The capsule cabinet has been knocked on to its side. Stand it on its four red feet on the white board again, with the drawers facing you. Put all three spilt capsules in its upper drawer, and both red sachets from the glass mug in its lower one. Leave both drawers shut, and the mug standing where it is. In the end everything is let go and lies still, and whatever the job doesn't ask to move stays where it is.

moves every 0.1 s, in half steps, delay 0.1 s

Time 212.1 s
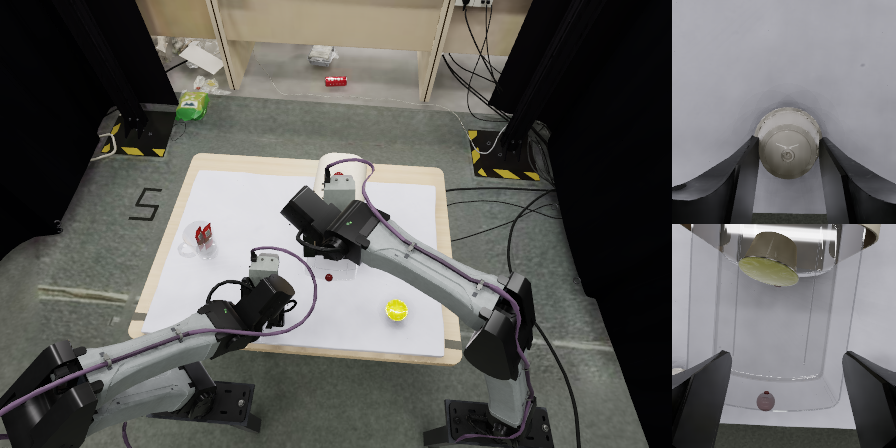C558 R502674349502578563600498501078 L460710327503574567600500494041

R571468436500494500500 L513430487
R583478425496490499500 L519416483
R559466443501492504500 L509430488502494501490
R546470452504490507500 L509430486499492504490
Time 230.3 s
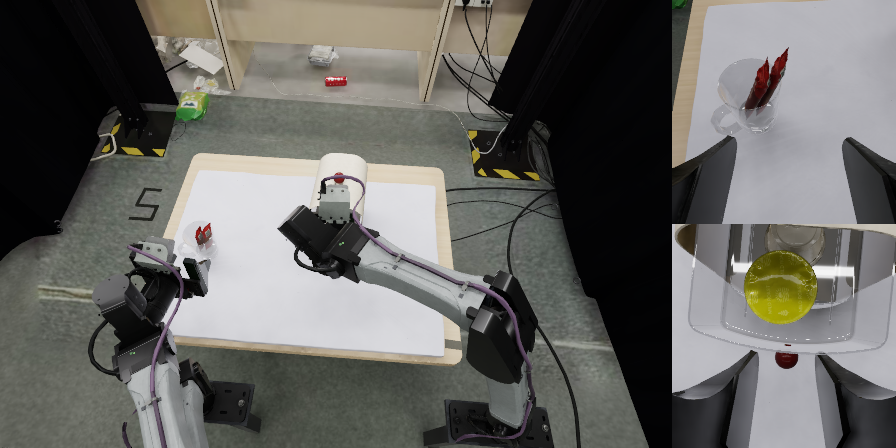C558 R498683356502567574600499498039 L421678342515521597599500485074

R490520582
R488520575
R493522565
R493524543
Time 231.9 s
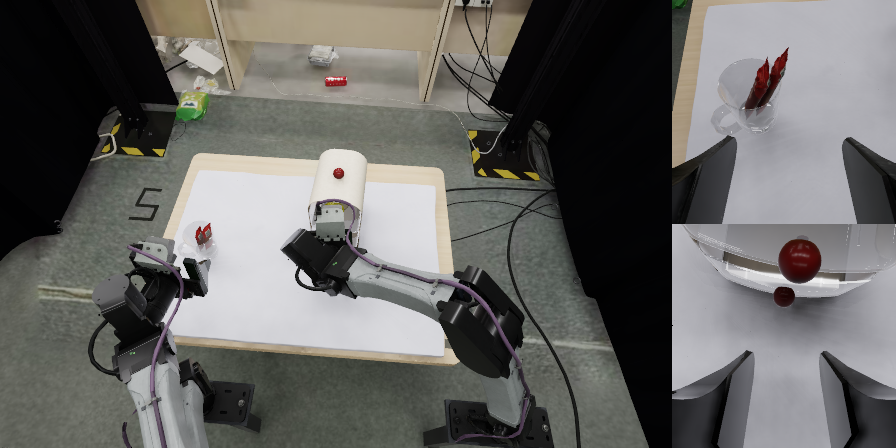C558 R498702356505563577600491501045 L421678342515521597599500485074

R489514513548508513500
R487500532542506513500
R488496544535506508500
R492502545526506504500
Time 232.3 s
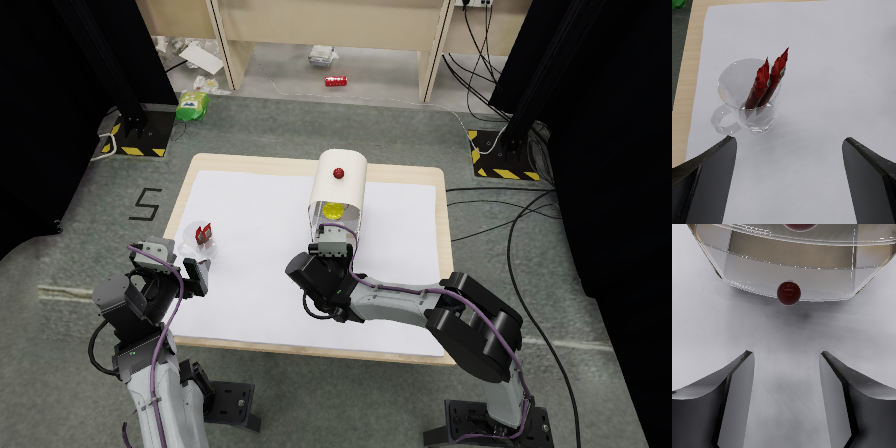C558 R497705357502548588600497500045 L421678342515521597599500485074

R501516539516506498500
R512524532507506494500
R515522529504506493500
R510520526503506495500
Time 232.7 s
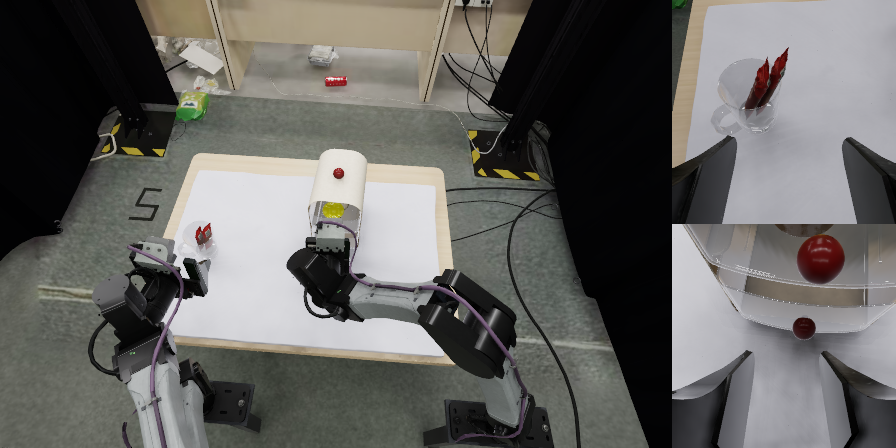C558 R496704362501541591600500499045 L421678342515521597599500485074

R503520524503504495500
R501518522
R499516523
R498514519
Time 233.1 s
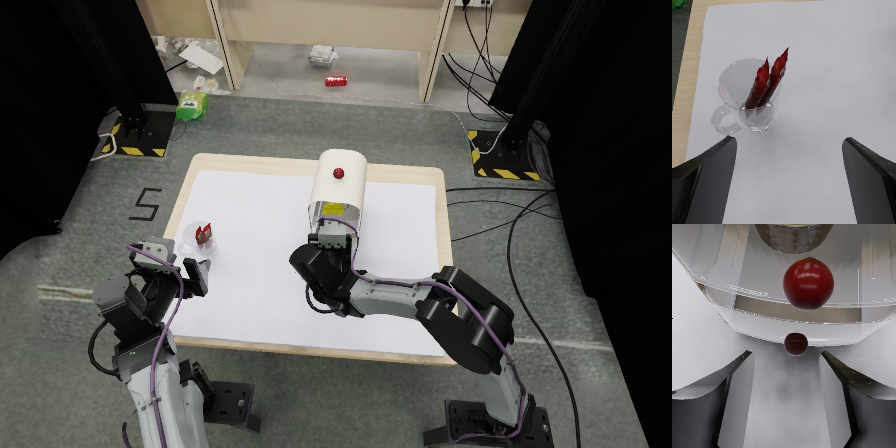C558 R497705365502540592600499498045 L421678342515521597599500485074

R497516513
R497520507
R497520505
R497520505
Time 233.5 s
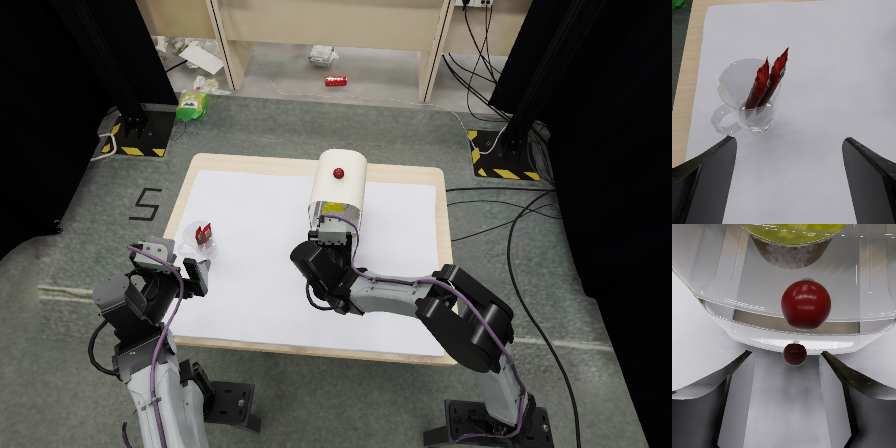C558 R497704366503539592600499498045 L421678342515521597599500485074

R499518504
R501510504
hold
R500496502
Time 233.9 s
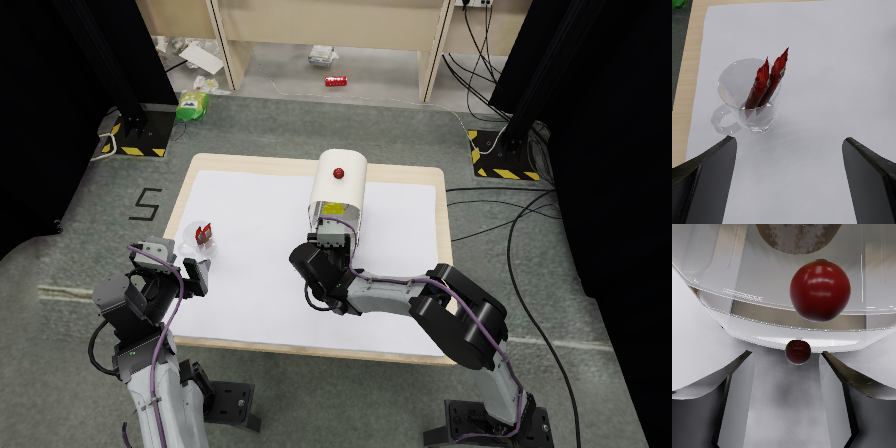C558 R497707366503540591600497498045 L421678342515521597599500485074

hold
hold
hold
R507496504500502500485 L500500502500500500506
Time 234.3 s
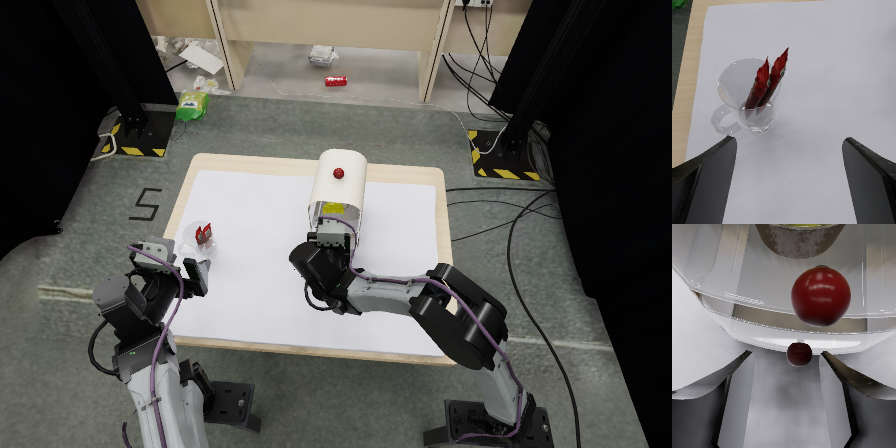C558 R496707367503540592600498498045 L421678342515521597599500485074

R514494509500502500485 L501500504500498502506
R512494507500500500471 L498502511501494504500
R509496504500500500480 L499502515503490505500
R502496500500498500488 L495502522504486507500
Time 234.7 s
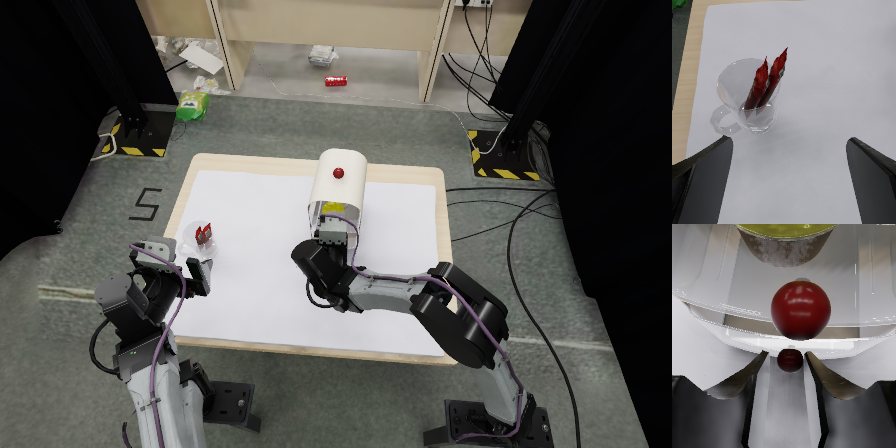C558 R498707368504540592600497497020 L422678342514522597599501485079

R501496498499498502495 L490498527508480508500
R501496498499498502495 L482492531511476512500
R500496498499498502495 L479492534513474511500
R500496490498498500505 L475490534513470511500
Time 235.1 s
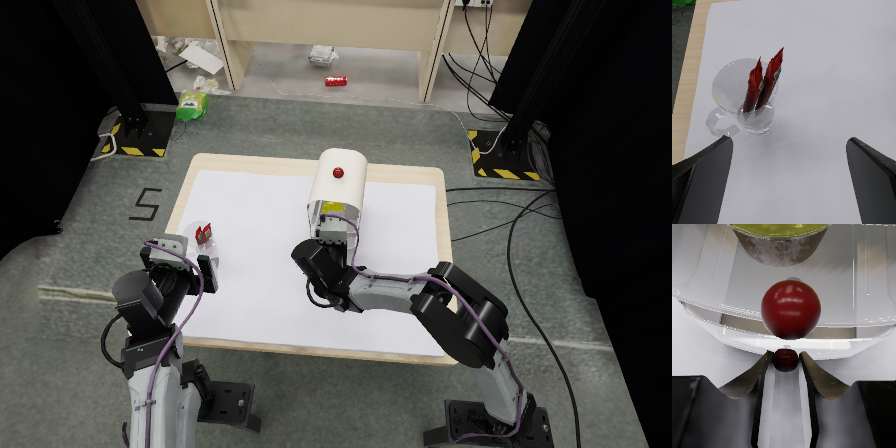C558 R498707368504540592600497497017 L424680345509522597599505489079

R500496482 L476486536515470511500
R500496482 L475480534515470511500
R500496482 L475478533517470510500
R505496485 L476476528519474510500
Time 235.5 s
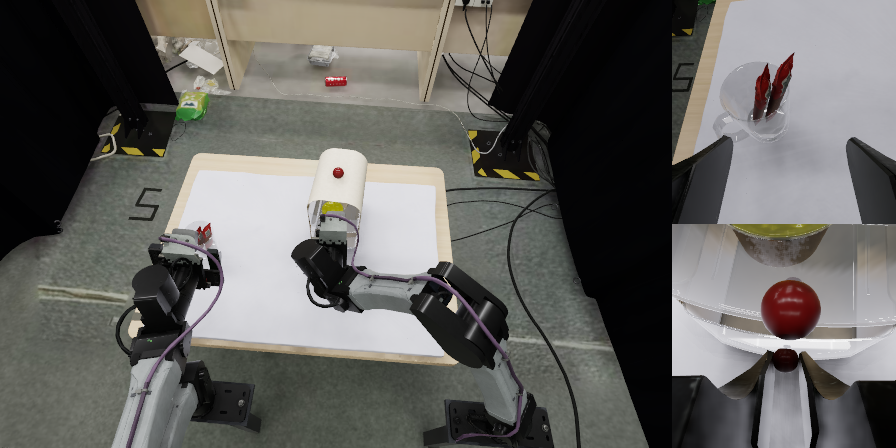C558 R498707368504540592600497497017 L423683349499522597599511499079

R505496485 L477476526518476508500
R505496485 L479474525518476508500
R505496485 L483472522518480506500
R505496487 L486474520515484505500
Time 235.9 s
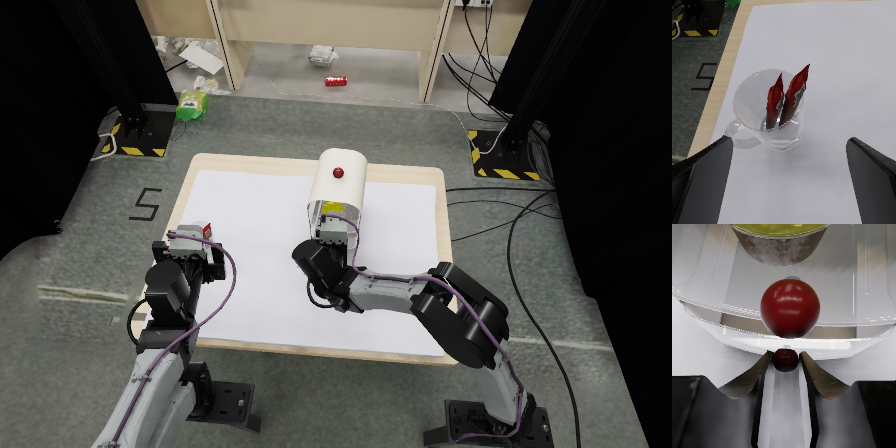C558 R498707368504540592600497497017 L422683352490520597599515507079

R504496489 L485474516515486505500
R503496493 L489476513513490503500
R503496495 L492478510513494501500
R501496498 L494478508511496502500
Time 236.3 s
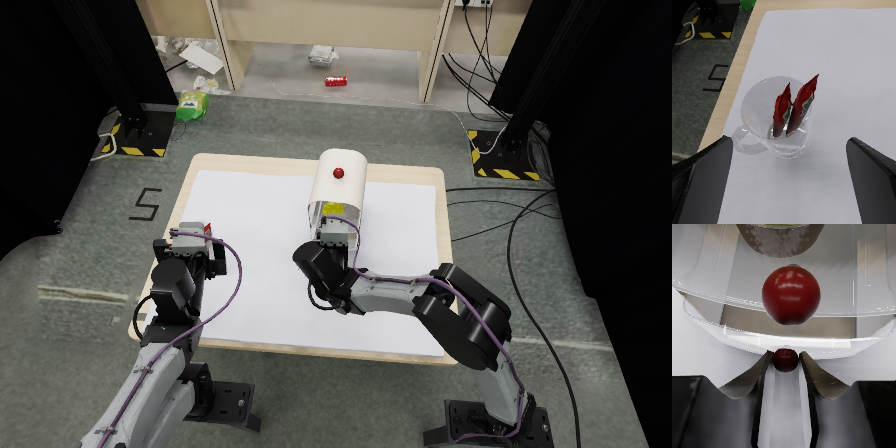C558 R498707367503541591600498497017 L421682353484518597598517513079

R502496500 L496480507511496502500
R502496501 L496482507511496502500
R502496501 L497486505508498500500
R502496501 L499492502
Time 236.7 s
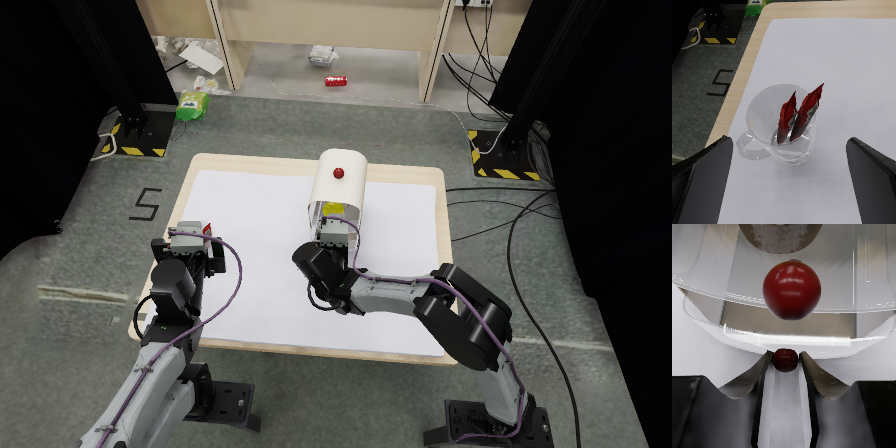C558 R498707366503541591600498497017 L420681354483515597597517515079

R502496501 L500494502
R500496502
R500496502
R500496502
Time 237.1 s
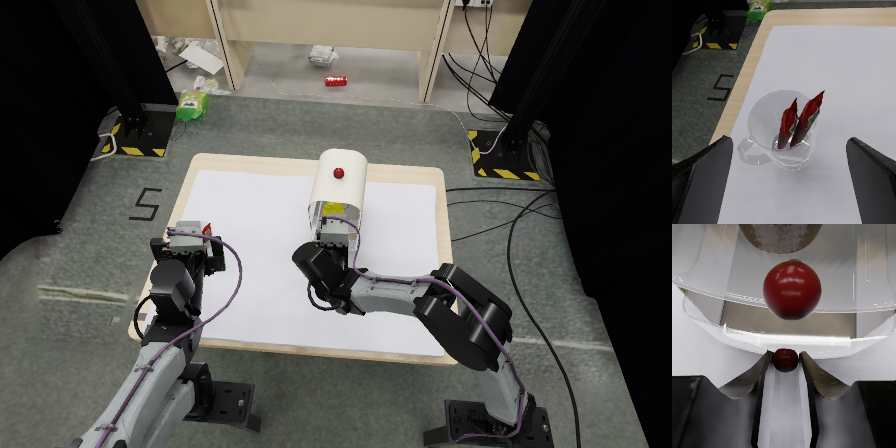C558 R498707366503541591600497497017 L420680354482513598597516515079

R500496502
R500496502
R500496502
R500498502
R500496502
R500498502
hold
hold
hold
R500496502
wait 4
R500498498 L500502502
R500498492 L501502506
R499502480 L499502515
R498504466 L499498523
R498508449 L498488535
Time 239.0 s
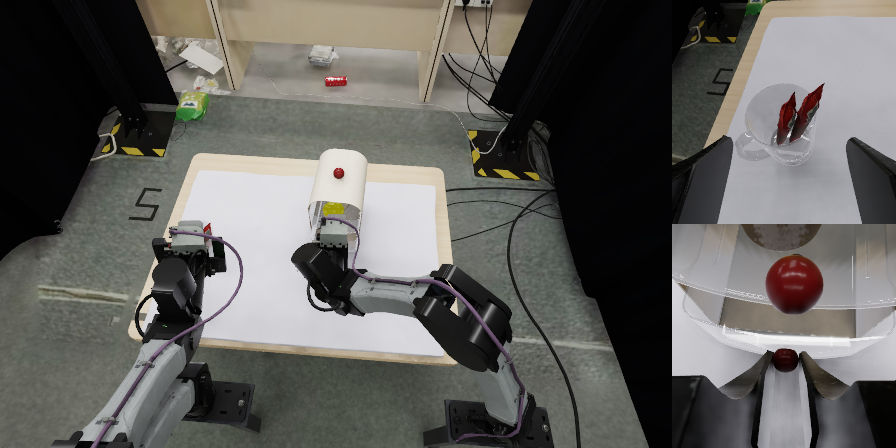C558 R498707365504541591600497497017 L420683355482517597597517515079

R499510434 L498474544511500502500
R500512428 L496460552515500501500
R502512428 L495450557519500502500
R502512428 L494452553521500501500
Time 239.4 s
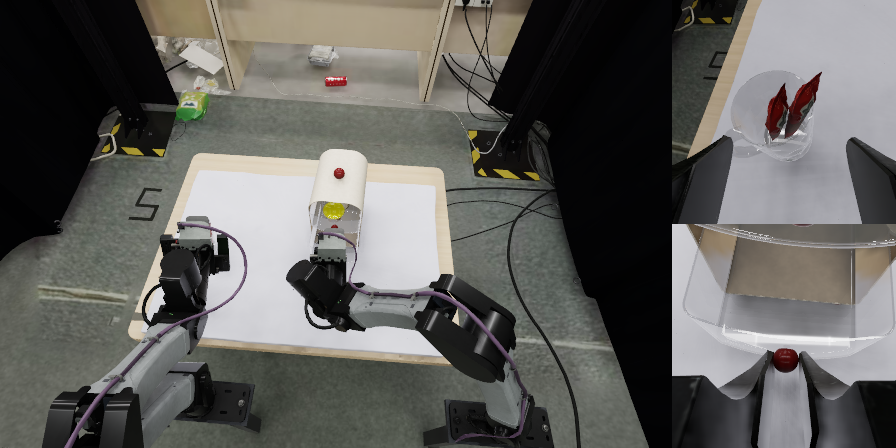C558 R498707356504540592600496498017 L420688359482523596597518513079

R504514427 L492466545519500502500
R504512427 L490474535517500502500
R506512427 L490476529519500502500
R507510435 L491476525519500502500
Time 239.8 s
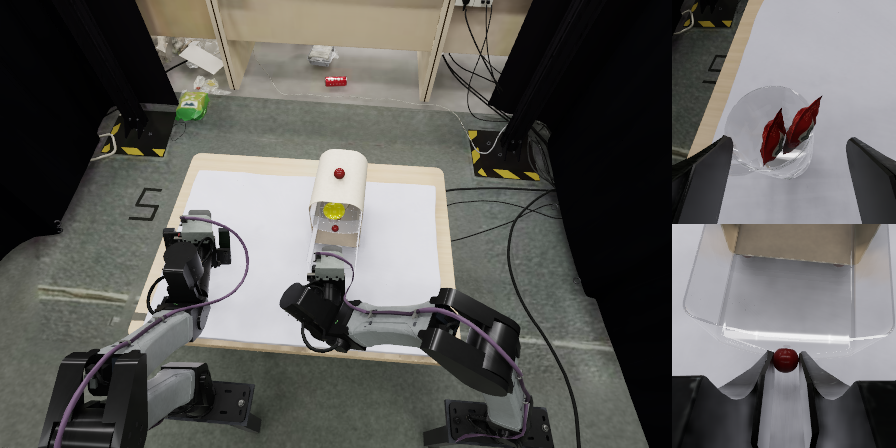C558 R497707345503539592600496498017 L419690363482523596597518514079

R509508442 L492480518516500500500
R509508459 L493484512515500501500
R511508469 L494488508513500501500
R510508481 L495490505508500500500
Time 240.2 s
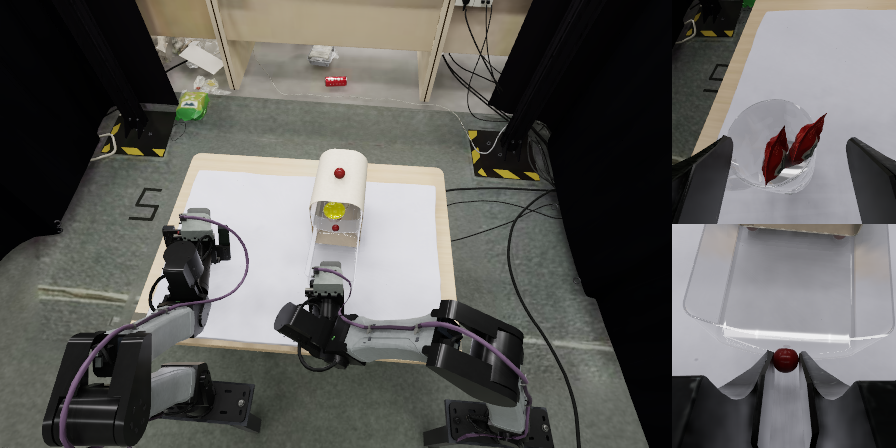C558 R496706337503540592600496499017 L419690366482519597597518515079

R512508489 L494492501506500501500
R511510493 L494492501506500501500
R511510493 L494492501506500501500
R511510493501504504524 L496492501506500501460
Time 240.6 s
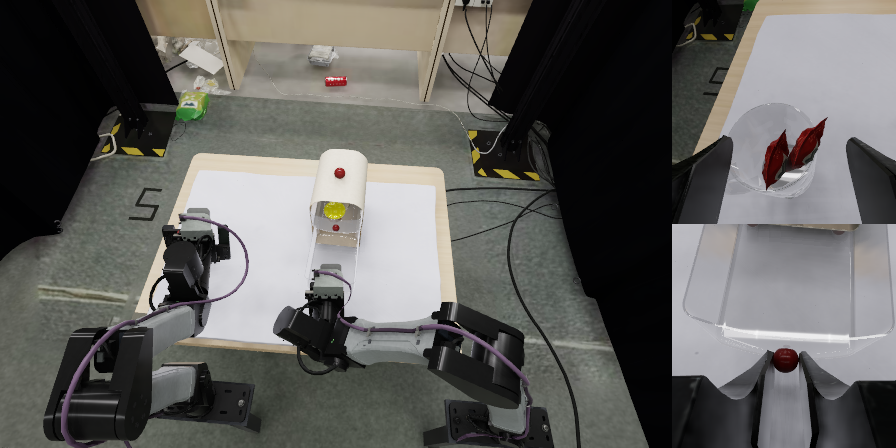C558 R496706336503540592600496499017 L419689366482517597597517515079

R509510494500504502524 L498496499504500501460
R507512494499502502517 L498498499502500501460
R501516494 L498500499500500500469
R500516492496496499500 L498502500500500500475
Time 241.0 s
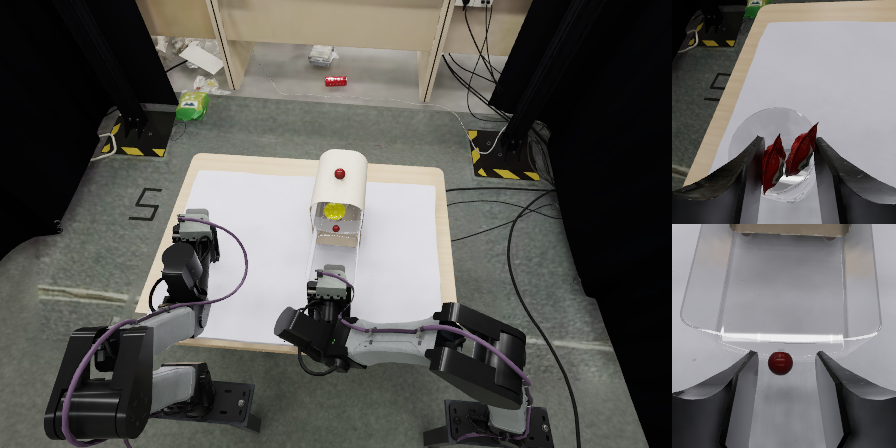C558 R498705336505537593600498495040 L418688366482515597597517515031

R497514495496496499500 L500504500498500500482
R497512495496496499500 L502504500498500500482
R493508497 L501504498498500500483
R494508491
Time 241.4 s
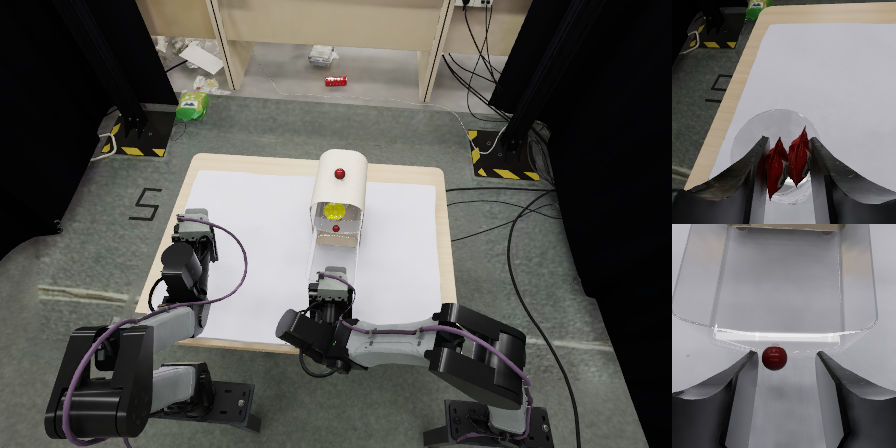C558 R498706336505538592600497495040 L418688366482514597597518515027

R494506483 L501504498
R498504464
R504504448
R535496447
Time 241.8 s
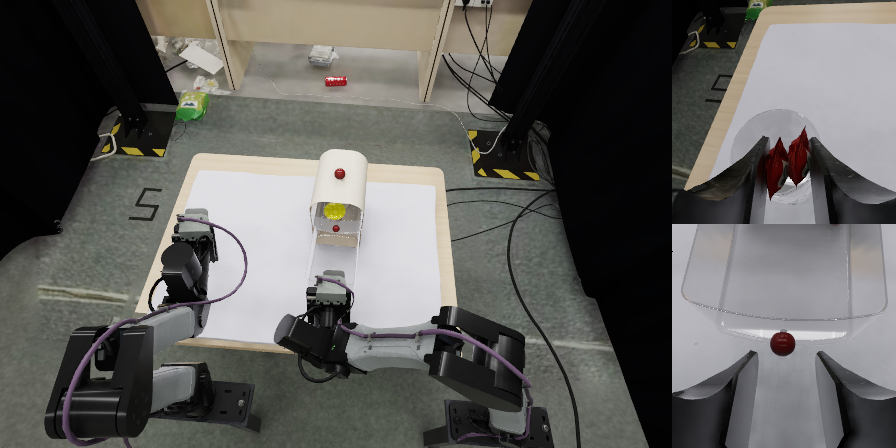C558 R497707332503539592600498498040 L418688366482514597597518515027

R568488456
R591478469502506500500
R566478485504506501500
R562478486506506499500
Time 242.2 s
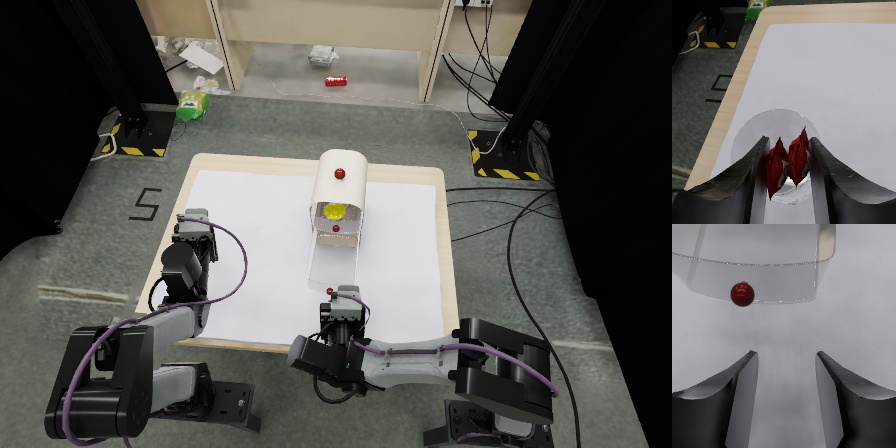C558 R505706324502541591600498499040 L418688366482514597597518515027

R568482482506504499500
R589482477505504497500
R573480485505504497500
R569480486505504497500 L500498500
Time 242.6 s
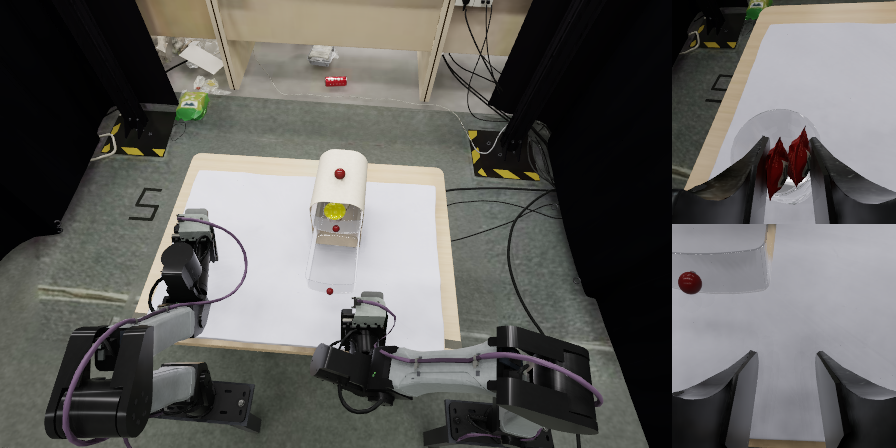C558 R516704320501541591600499499040 L418688366482514597597518515027

R574482483505504497500 L500494500500500500490
R591484477505504495500 L499490502
R573484485505504495500 L499488504502500500490
R573484485505504495500 L501472506504500499490
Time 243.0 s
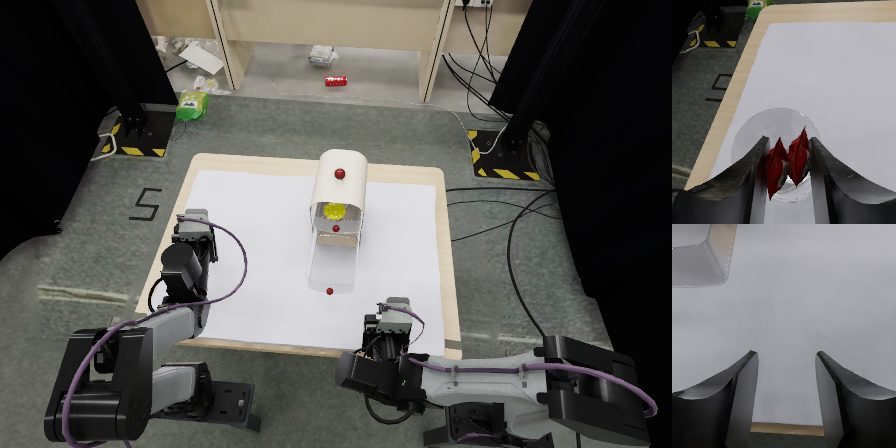C558 R527701317501541591600501499040 L418688366482515597597518515027

R580486483504504493500 L502458508506502499490
R571490486504504491500 L502456510508500498490
R555490491504504491500 L501444512508500500490
R544494494504504491500 L503434514506500499490
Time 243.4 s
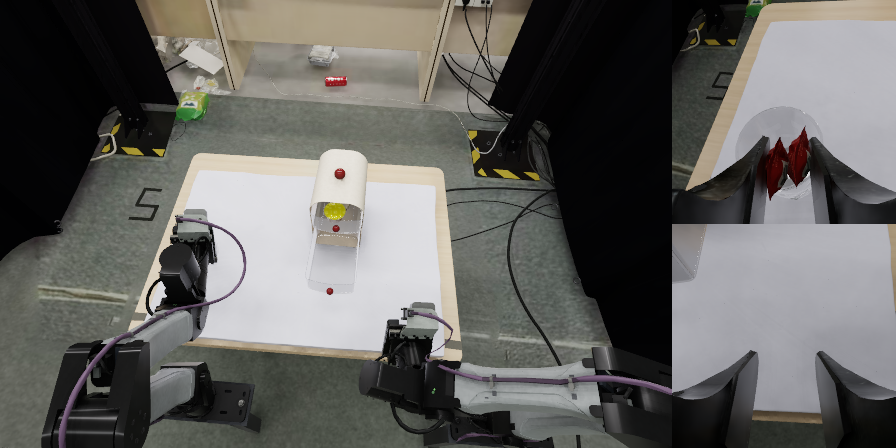C558 R536699314501541591600502498040 L418687365482516597597518515027

R538498495504504491500 L503414514506500499490
R529496500504504493500 L503402514506500499490
R519496504504504493500 L503396512
R515498505506502492500 L504394507
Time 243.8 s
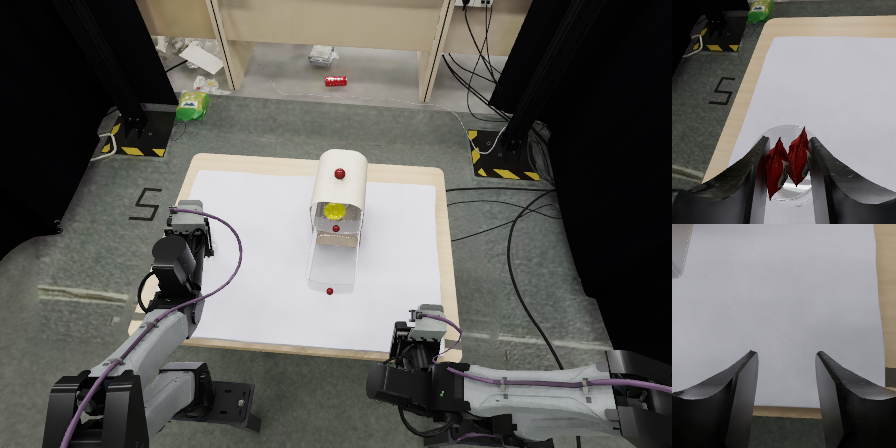C558 R539699313501541591600502498040 L418678365482514597597518515027

R513498505506502492500 L503412505
R513496505506502492500 L509410502499504502490
R509494504505502495500 L512408499497510507490
R507496503 L516402500498512509490
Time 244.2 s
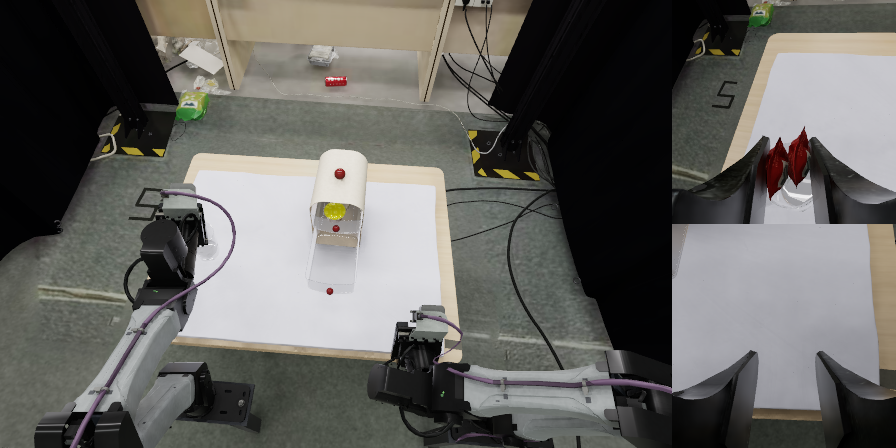C558 R540699313502540592600500497040 L418667365483516597597519514027

R504498501 L528404496500524516490
L539418491500534525490
L550438486497544530490
L558446485497548533490
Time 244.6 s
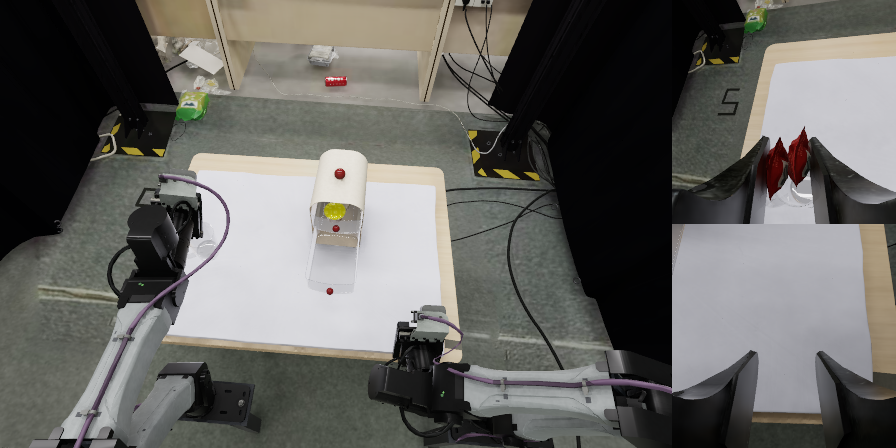C558 R541698313504539592600499497040 L421657364491518598596526504027

L564454485500550535490
L568460482502552534490
L572464481502554536490
L574462481504554536490
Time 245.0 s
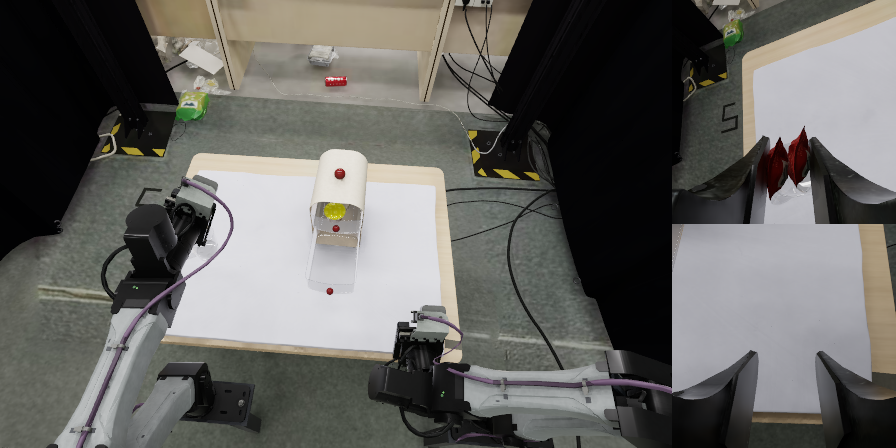C558 R541698313504539592600498497040 L429657361510525596589540480027

L576464480506552536490
L575466479506552534490
L573470477506552534490
L571472478506550534490
